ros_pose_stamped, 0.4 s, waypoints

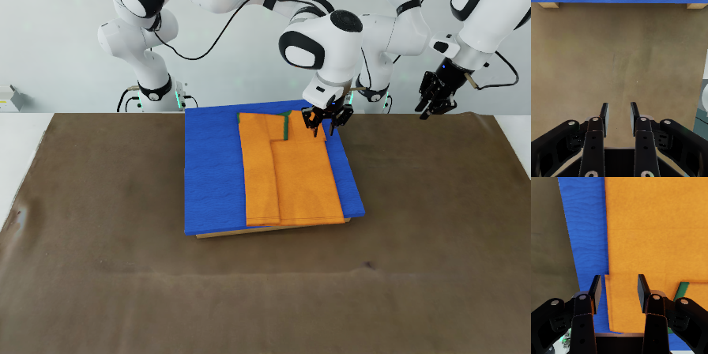R 370 156 154, -1 3 -100, 7 -100 -3, 43. L 359 422 221, 3 -19 -98, -99 -12 -1, 29. Camera 1036 -40 884, -57 3 -82, 2 100 2
right_pose: {position: {x: 0.3698, y: 0.1555, z: 0.1541}, orientation: {x: -0.999, y: -0.035, z: 0.004, w: 0.013}}
right_gripper: {position: 0.0434}
left_pose: {position: {x: 0.3591, y: 0.4219, z: 0.2213}, orientation: {x: 0.744, y: -0.662, z: 0.075, w: 0.063}}
left_gripper: {position: 0.0285}

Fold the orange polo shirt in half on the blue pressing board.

right_pose: {position: {x: 0.3800, y: 0.1656, z: 0.1455}, orientation: {x: -0.999, y: -0.043, z: 0.001, w: -0.001}}
right_gripper: {position: 0.0435}
left_pose: {position: {x: 0.3640, y: 0.4552, z: 0.2235}, orientation: {x: 0.743, y: -0.664, z: 0.059, w: 0.058}}
left_gripper: {position: 0.0282}
